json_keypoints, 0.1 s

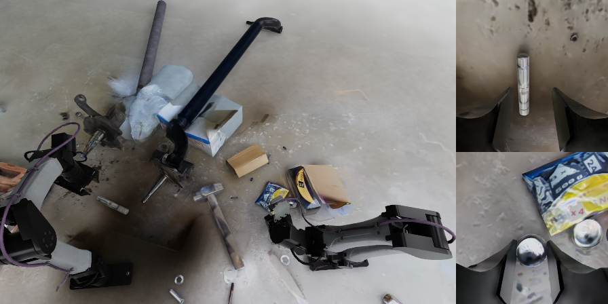R 145 -196 19, 76 34 -56, 42 -91 1, 36. L 294 463 102, 16 24 -96, 89 -45 3, 46. Camera -125 -30 945, 53 -2 -85, -7 -100 -1
{"right": {"points": [53.8, -237.0, 85.7, 132.8, -170.3, 18.7, 156.2, -221.1, 19.0]}, "left": {"points": [274.8, 434.2, 216.7, 322.9, 448.0, 102.8, 264.2, 477.5, 100.5]}}

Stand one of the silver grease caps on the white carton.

{"right": {"points": [55.3, -236.5, 84.9, 137.7, -177.1, 17.6, 155.3, -216.2, 18.2]}, "left": {"points": [250.0, 438.6, 264.7, 291.7, 450.6, 148.0, 232.9, 480.7, 148.8]}}
